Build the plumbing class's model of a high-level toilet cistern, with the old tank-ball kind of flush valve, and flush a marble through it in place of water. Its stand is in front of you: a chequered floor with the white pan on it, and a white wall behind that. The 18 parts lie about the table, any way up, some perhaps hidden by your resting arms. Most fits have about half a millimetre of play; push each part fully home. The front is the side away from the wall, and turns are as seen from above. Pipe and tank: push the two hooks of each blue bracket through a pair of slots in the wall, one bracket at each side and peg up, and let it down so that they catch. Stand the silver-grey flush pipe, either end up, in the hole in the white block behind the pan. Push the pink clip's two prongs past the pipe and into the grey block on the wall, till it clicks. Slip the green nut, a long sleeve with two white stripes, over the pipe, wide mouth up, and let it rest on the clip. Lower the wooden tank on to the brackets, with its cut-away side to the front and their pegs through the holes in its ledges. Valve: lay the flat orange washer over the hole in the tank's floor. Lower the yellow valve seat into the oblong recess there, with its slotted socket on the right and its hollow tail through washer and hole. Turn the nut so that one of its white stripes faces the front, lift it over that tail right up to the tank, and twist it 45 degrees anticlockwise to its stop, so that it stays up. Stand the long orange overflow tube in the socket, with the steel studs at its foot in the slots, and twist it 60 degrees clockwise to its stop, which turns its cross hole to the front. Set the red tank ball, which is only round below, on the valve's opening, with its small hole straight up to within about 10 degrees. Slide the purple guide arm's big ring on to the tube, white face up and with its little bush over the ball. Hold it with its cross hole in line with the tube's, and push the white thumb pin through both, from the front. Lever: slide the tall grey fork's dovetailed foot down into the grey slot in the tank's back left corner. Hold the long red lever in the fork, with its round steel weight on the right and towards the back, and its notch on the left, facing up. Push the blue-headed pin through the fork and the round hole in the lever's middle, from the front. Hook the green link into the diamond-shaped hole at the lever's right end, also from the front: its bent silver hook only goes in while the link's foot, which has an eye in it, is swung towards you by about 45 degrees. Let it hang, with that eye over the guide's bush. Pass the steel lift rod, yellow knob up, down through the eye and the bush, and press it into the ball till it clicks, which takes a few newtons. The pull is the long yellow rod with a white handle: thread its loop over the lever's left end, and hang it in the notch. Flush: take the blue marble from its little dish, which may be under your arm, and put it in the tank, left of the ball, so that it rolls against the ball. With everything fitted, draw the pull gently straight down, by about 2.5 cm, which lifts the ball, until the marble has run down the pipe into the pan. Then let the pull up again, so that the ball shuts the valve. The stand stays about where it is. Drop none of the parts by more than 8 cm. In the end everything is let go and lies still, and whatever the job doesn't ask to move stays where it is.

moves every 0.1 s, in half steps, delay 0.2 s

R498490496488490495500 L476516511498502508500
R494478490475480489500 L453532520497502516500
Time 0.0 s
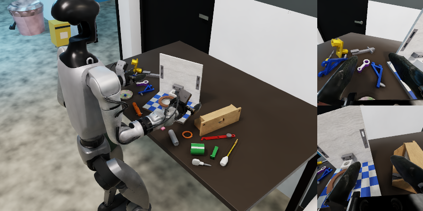C537 R536673488557518580581506441072e471662425 L479674545572510569569480431071e409667485

R484468491455460488500 L411548534493506528500
R478462495444448491500 L386552543490508537500
R475464487436444503500 L364538544488510539500
R475472475433448515500 L358522540488510539500
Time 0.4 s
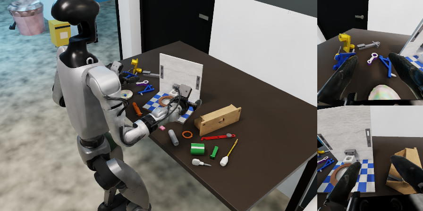C537 R534669487545529584589489456072e478657421 L468680549572521567569488429071e403665487

R474476445434464537500 L353490533486516537500
R474478419432478553500 L353466527486520537500
R466496411447496560500 L372426508482528537500
R462514414459508558500 L392400495480536535500
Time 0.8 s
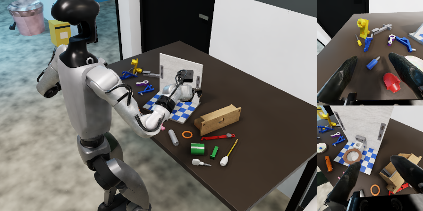C537 R530661481515566574599487492072e495643416 L443684555570544557563499423071e387654492

R463524436474512545500 L437392479481538527500
R476518453483512531500 L467398471483536521500
R491508476493508516500 L489420472487528513500
R501500488498506506500 L495438478490520508500
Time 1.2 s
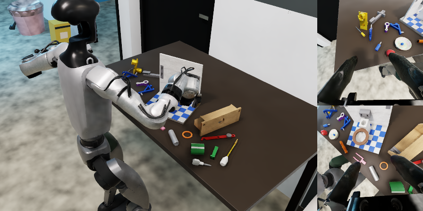C537 R524664468492583555599515491072e500632413 L427670552568565533543500410071e375635497

R510492494502506500500 L496462492496508504500
R510490496502506500500 L496476502
R512488497502506498500 L494486508
R512488497502506498500 L492490508
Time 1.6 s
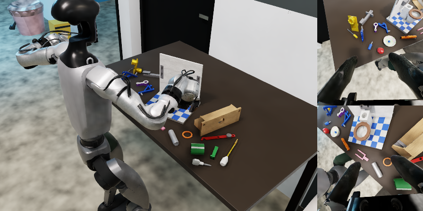C537 R522666466488584553597520490072e500632412 L426661547568570519531496405071e373627500

R510490498 L492492508
R508494500 L492492508
R504496500 L494494508
L496496506
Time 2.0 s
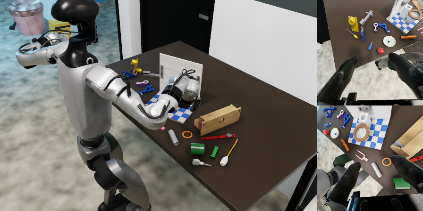C537 R523665466490584553597520488072e500631412 L426661547568571520531496405071e373627500

L498498502
hold
hold
hold
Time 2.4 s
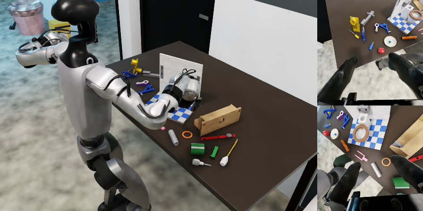C537 R523665466490584554597520487072e500631412 L426660548568571521532497405071e373627500

L508516506498490498482
L517530511498482496482
L542560500496478496491
L562582489496478498500
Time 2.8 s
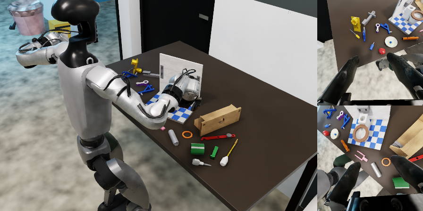C537 R523664466490584554597519487072e500631412 L426661549568570523535497407059e374628500

L589588476496484498500
L603586467496490498500
L616574461498498498500
L624566456502502496500
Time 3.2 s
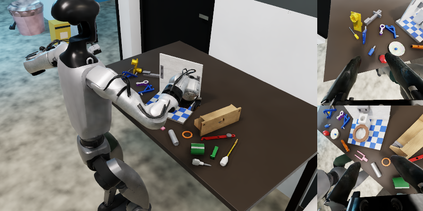C537 R523664466490584554597519488072e500631412 L439673549566568532547496412054e378639504

L628552452504506498500
L628542450508508500500
L612530453510510502500
L596524456512512503500
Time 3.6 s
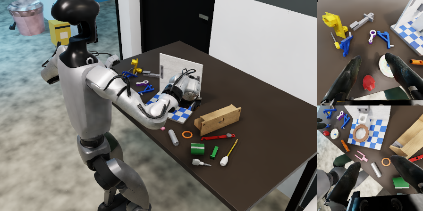C537 R523664466490584554597519488072e500631412 L462682543569564534548494412054e391652509

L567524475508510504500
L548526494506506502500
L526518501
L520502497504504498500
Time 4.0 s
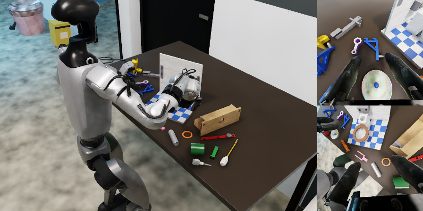C537 R523664466490584554597519488072e500631412 L476687538570563533544499410054e403659512

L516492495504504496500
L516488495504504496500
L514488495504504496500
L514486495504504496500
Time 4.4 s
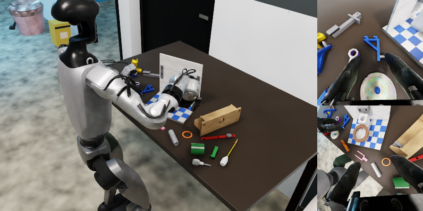C537 R523664466490584554597519488072e500631412 L477690539569564534545500411054e405660512

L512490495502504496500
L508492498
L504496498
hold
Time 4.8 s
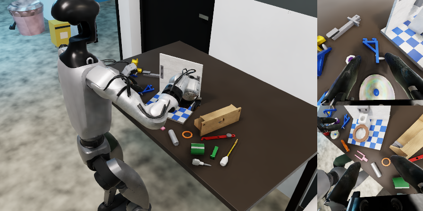C537 R523664466490584554597519488072e500631412 L479689538570563534543500410054e405660512

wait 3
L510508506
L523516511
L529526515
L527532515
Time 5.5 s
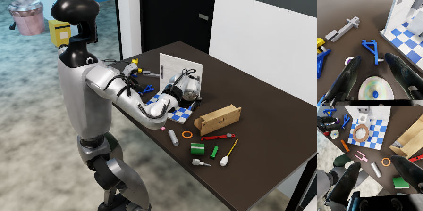C537 R523664466490584554597519488072e500631412 L481688539571562533543500410054e406660513

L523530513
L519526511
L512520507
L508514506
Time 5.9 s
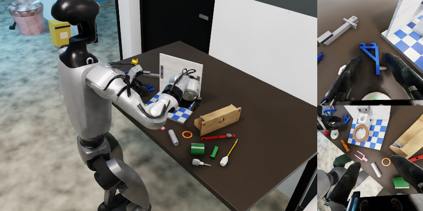C537 R523664466490584554597519488072e500631412 L486693541571562533543500410054e411661514

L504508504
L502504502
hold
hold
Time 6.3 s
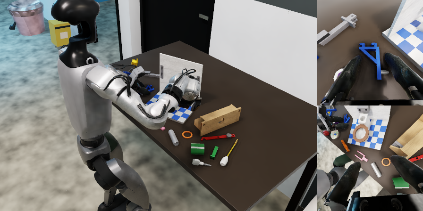C537 R523664466490584554597519488072e500631412 L487695542571563533543500410054e413661514

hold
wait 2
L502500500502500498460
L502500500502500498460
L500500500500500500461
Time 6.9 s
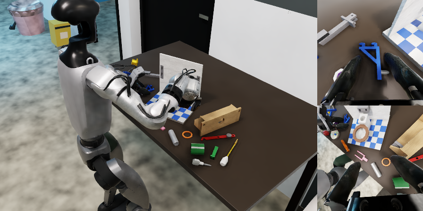C537 R523664466490584554597519488072e500631412 L487695542571562533543500410047e413661514

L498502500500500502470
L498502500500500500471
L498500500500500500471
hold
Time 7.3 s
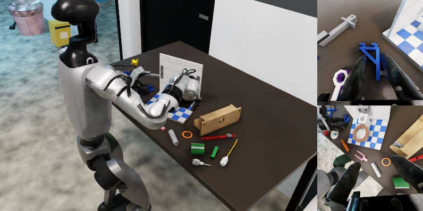C537 R523664466490584554597519488072e500631412 L488695542571562534543500410029e413661514

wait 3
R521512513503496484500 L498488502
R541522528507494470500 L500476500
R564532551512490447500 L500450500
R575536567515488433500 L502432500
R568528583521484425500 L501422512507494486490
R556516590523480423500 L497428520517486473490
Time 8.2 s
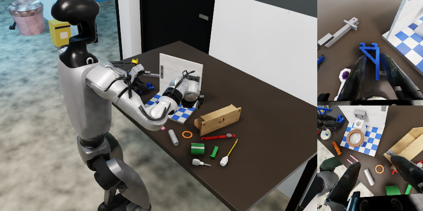C537 R530668472504581559600500493072e499635415 L487690542570562534543501410029e412661514

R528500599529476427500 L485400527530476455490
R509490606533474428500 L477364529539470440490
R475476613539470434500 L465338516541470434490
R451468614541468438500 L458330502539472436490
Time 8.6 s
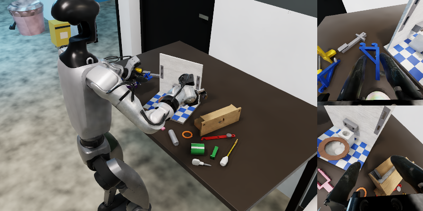C537 R539671489529563572591458500072e497644421 L485677545575547546551502414029e409661512

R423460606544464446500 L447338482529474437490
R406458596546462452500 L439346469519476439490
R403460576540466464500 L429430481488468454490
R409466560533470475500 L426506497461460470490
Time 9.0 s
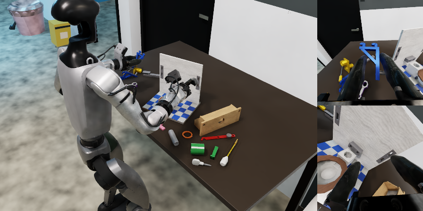C537 R532665508532530590570428500072e493650427 L477651544575508565566497425028e402663503

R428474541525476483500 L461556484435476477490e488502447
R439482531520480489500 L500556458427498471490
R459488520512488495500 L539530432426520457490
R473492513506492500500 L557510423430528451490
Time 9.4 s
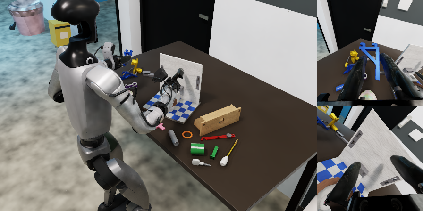C537 R519660517521509597558419495072e491652430 L466651543562513578577468444028e399664491

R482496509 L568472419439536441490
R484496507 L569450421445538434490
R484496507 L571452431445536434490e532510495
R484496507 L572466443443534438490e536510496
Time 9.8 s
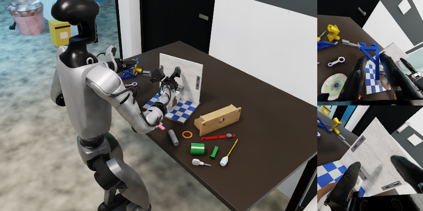C537 R517659518518506598556417495072e490653431 L475653531577520560553428455028e404665487

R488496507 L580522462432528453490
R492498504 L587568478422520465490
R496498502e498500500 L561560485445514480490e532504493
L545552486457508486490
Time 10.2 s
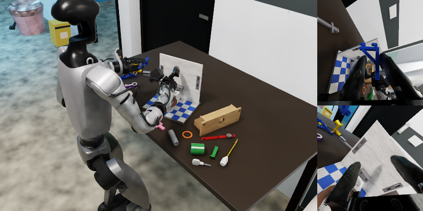C537 R516659519517506598557418495072e490653431 L488650524590509542519404479028e410667486

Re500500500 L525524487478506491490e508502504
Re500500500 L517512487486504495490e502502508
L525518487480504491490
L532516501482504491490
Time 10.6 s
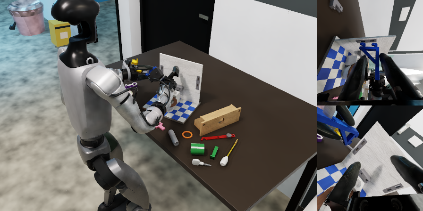C537 R515659519516505599557418495072e490653431 L494659524592511538512401501028e414668485

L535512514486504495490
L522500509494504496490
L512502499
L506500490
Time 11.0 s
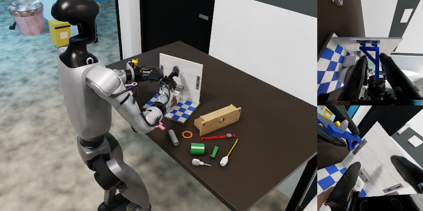C537 R515659519516505599557418495072e490653431 L499661526592511537509401508028e417668488

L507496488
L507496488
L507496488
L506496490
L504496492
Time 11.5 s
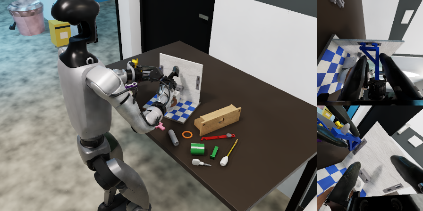C537 R515659519516505599557418495072e490653431 L499661527592512537509401509028e418668489

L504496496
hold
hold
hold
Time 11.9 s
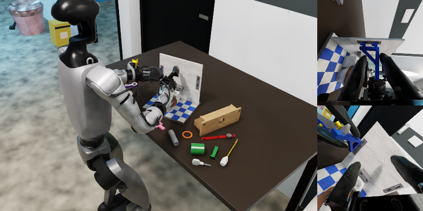C537 R515659519516505599557418495072e490653431 L500661526593511536509401509028e418668489

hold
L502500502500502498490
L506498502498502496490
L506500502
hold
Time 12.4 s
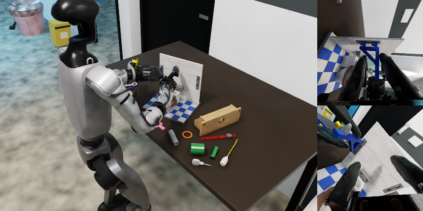C537 R515659519516505599557418495072e490653431 L500661526593510535507401510028e418668489

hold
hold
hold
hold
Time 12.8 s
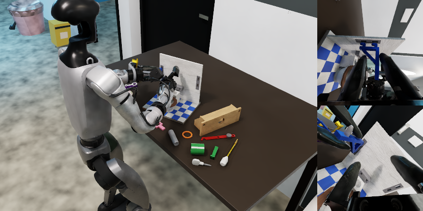C537 R515659519516505599557418495072e490653431 L501661526593510534507401511028e418668489

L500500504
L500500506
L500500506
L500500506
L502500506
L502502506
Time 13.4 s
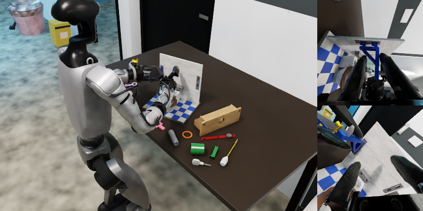C537 R515659519516505599557418495072e490653431 L501660527593509534506401511028e419668490

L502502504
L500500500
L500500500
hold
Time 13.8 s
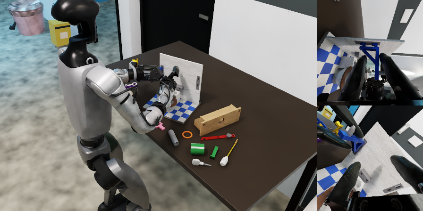C537 R515659519516505599557418495072e490653431 L501660527594509534506401511028e419668490

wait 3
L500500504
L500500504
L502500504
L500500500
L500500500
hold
